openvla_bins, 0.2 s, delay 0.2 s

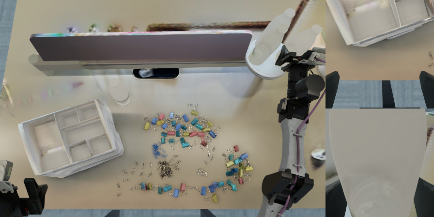R 478 -217 842, 15 -97 17, 99 15 -1, 65. L -358 207 608, 0 -45 89, 100 0 0, 87. Camera 1002, 1 -24 -97

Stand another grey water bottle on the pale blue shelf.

128 125 132 128 128 128 125 128 128 128 128 128 128 254
